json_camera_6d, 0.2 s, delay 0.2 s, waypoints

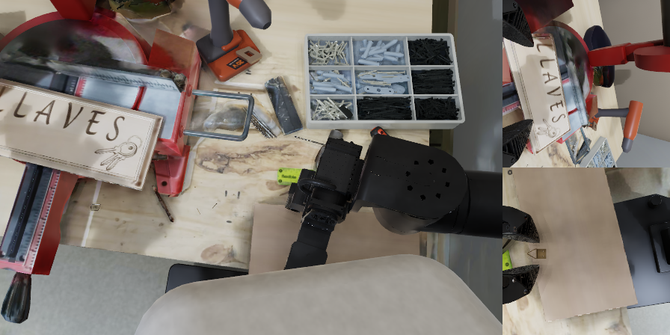R 104 79 752, 0 26 97, -95 -31 9, 30. L -395 -24 538, 41 -53 75, 87 47 -14, 92. Camera 776, 0 -26 -97
{"right": {"position": [0.104, 0.079, 0.752], "rotation": [-0.321, 0.914, -0.247, -0.947, -0.310, 0.087], "gripper": 0.030}, "left": {"position": [-0.395, -0.024, 0.538], "rotation": [0.277, -0.708, -0.650, 0.870, 0.471, -0.143], "gripper": 0.092}}

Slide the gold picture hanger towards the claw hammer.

{"right": {"position": [0.102, 0.079, 0.752], "rotation": [-0.322, 0.916, -0.240, -0.947, -0.311, 0.084], "gripper": 0.020}, "left": {"position": [-0.395, -0.024, 0.538], "rotation": [0.277, -0.708, -0.650, 0.870, 0.471, -0.143], "gripper": 0.092}}
